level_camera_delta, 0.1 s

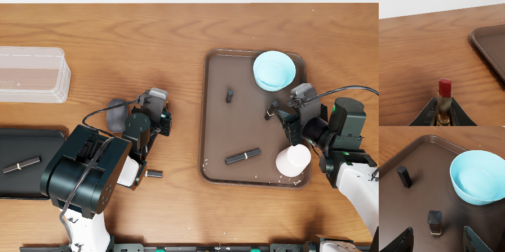R 239 787 324, -42 56 72, 86 -1 51, 42. L -69 841 375, 31 32 89, 94 0 -33, 9. Camera 908, 0 94 34, 100 0 0

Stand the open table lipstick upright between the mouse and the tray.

R489529516496502500499 L500500500500500500492
